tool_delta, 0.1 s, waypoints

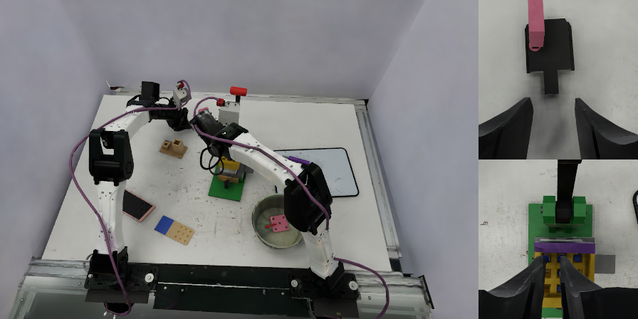R -29 780 554, 14 67 73, 98 -1 -19, 11. L -199 883 741, 72 56 40, 49 -1 -87, 40. Camera 935, 1 84 54, 100 -1 0

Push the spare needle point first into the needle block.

R483501516501500500501 L499500500500501500499
